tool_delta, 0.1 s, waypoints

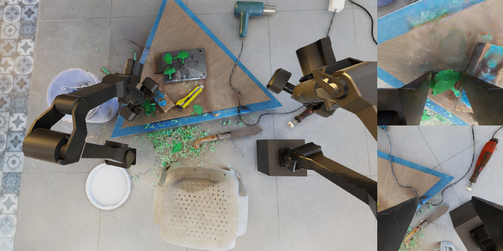R 305 546 154, 13 97 20, 86 -2 -50, 86. L -229 713 173, 0 100 1, 61 -1 79, 44. Camera 796, -5 99 10, 100 5 0

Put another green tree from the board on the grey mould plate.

R501500500500500499500 L496528460501500530494
